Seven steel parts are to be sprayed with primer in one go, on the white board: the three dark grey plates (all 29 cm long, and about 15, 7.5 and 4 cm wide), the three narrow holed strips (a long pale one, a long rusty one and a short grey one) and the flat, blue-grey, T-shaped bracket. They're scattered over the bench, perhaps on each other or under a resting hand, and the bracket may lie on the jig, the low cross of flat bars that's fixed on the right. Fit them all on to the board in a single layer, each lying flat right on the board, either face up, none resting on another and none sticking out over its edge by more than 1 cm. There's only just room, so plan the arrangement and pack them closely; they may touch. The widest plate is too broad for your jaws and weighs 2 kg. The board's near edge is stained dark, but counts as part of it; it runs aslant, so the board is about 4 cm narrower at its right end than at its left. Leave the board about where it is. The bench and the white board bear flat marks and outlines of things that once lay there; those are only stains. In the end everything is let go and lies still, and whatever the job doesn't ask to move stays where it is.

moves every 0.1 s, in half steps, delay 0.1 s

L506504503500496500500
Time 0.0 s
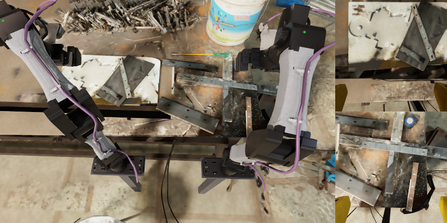C562 R571633368499588547600502500093 L408633373502588548600499497093

L513508507500494500500
L531520514500486500500
L545524520500480500500
L564528527503468503500
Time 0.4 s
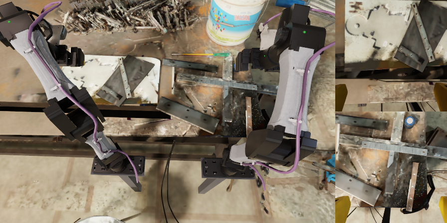C562 R571633368499588547600502500093 L412639376503589545600497500093

L571528534504456504500
L582540545506444506500
L585548554506432506500
L586556561507424504500
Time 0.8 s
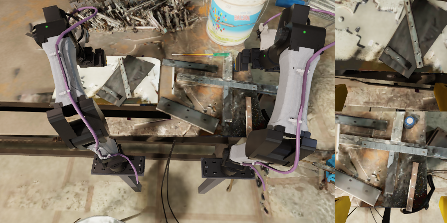C562 R571633368499588547600502500093 L430648382497591541599497514093

L582556565508418506500
L579560568510414504500
L581572569507412504500
L582580565504412504500
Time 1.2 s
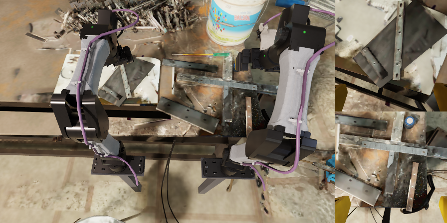C562 R571633368499588547600502500093 L449658391484591538591499542093

L584572564507414504500
L575550564511420506500
L568538554513428504500
L551530537508438506500
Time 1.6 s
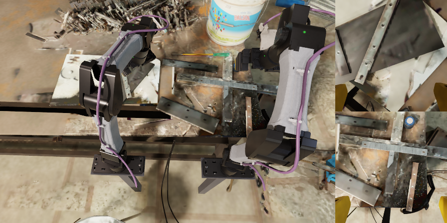C562 R571633368499588547600502500093 L467672403474591531572497570093

L537528520503448508500
L518520504499460510500
L506514494494470511500
L491504486494480511500
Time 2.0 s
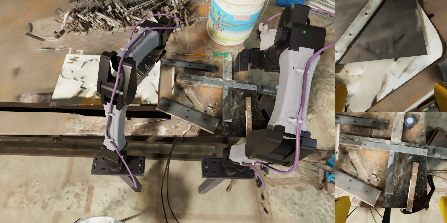C562 R571633368499588547600502500093 L475677408470591528556493582093

L484500484493486513500
L482498482493492513500
L483498483492496514500
L484498484492496514500
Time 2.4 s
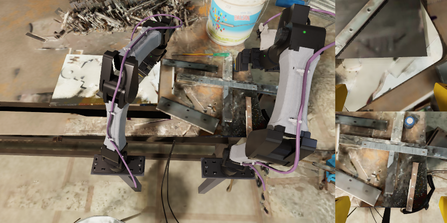C562 R571633368499588547600502500093 L475677408469591527552492585093

L484498484492498514500
L486500486493498513500
L490502487493500510500
L492502492494500506500
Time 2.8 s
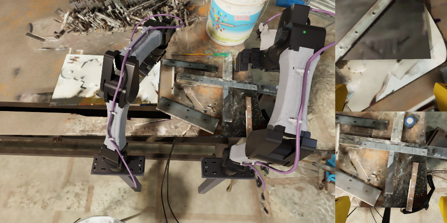C562 R571633368499588547600502500093 L473676406464590525552497586093

L497500497
hold
hold
hold
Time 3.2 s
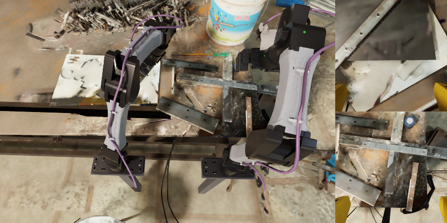C562 R571633368499588547600502500093 L473676406463590523552499586093

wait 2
L500512500500500497500
L500520500497500494500
L499548501494500489500
L499574501490502482500
L501600501487502476500
L503610508487502470500
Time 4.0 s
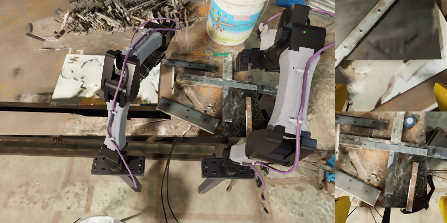C562 R571633368499588547600502500093 L472683404465592519551501586093

L508602511490504470500
L514592511494504472500
L517574511497506477500
L517562511501506482500
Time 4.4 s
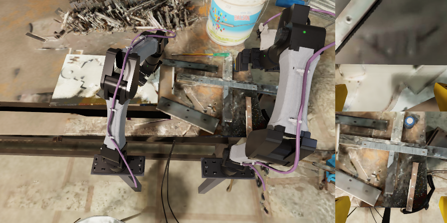C562 R571633368499588547600502500093 L471696405473595513550502586093

L514554508501504484500
L511550503500504489500
L508540503500504489500
L508534500499504490500
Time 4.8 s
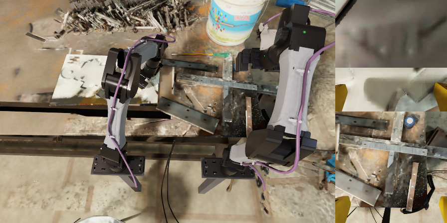C562 R571633368499588547600502500093 L472701405475596514551501586093

L507526499499502490500
L507522499499502490500
L506522497499502490500
L506522497497502492500
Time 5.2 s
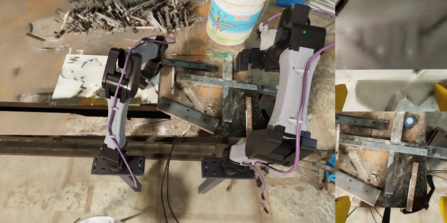C562 R571633368499588547600502500093 L472702406475596515551500586093

L504522496497502492500
L504520496497502492500
L503516497497502492500
L503510500500502494500
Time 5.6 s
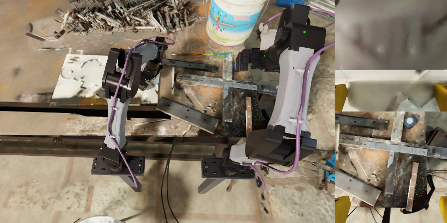C562 R571633368499588547600502500093 L472704405477596514551500586093

L503508500
L500508497
L501508496
L500484503503502497500
L499460510508502497500
L493462513508502497500
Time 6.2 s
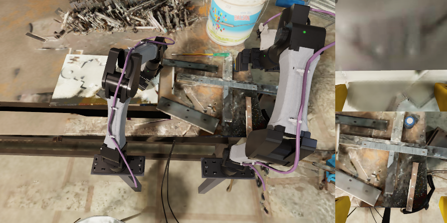C562 R571633368499588547600502500093 L472704405477596514552500585093

L489462517508500497500
L486466520508500497500
L483472520508500497500
L492482514506500497500
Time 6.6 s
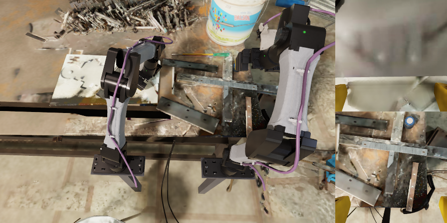C562 R571633368499588547600502500093 L470704406478597513552500585093

L499492510503500500500
L503492508
L503490508
L503490508
L503490508
L503490508
L503490508
L503490508
L503490508
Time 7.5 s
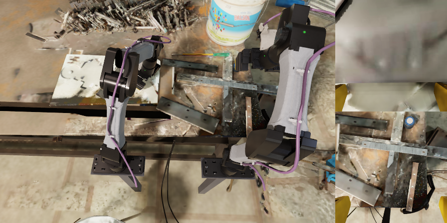C562 R571633368499588547600502500093 L469704407478597514552499585093

L503492506
L501496501
hold
hold
